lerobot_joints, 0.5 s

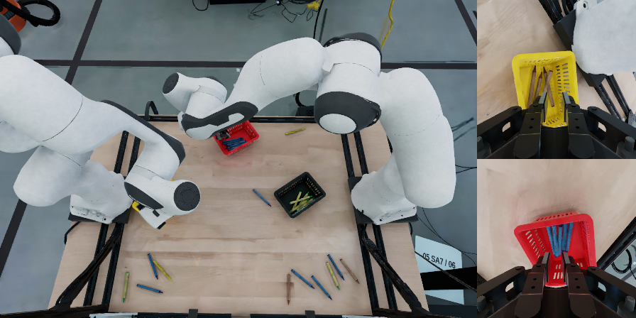R joints -17 39 -6 -94 -7 110 -79, 239 65 102, 4 -43 -90, 95 28 -9, 16. L joints -18 -11 6 -169 9 126 63, -27 286 110, 24 48 -85, 58 63 52, 20. Camera -312 4 1016, 44 1 -90, 1 -100 -1
{"right_j1.pos": -17.2, "right_j2.pos": 39.5, "right_j3.pos": -6.3, "right_j4.pos": -94.3, "right_j5.pos": -7.3, "right_j6.pos": 110.1, "right_j7.pos": -79.4, "right_grip.pos": 19, "left_j1.pos": -17.7, "left_j2.pos": -10.6, "left_j3.pos": 5.7, "left_j4.pos": -169.2, "left_j5.pos": 8.9, "left_j6.pos": 126.3, "left_j7.pos": 63.1, "left_grip.pos": 23}

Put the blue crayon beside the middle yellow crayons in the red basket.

{"right_j1.pos": -17.6, "right_j2.pos": 39.2, "right_j3.pos": -5.7, "right_j4.pos": -94.1, "right_j5.pos": -7.7, "right_j6.pos": 109.0, "right_j7.pos": -79.9, "right_grip.pos": 19, "left_j1.pos": -18.0, "left_j2.pos": -10.4, "left_j3.pos": 5.6, "left_j4.pos": -168.9, "left_j5.pos": 8.4, "left_j6.pos": 126.3, "left_j7.pos": 63.1, "left_grip.pos": 23}
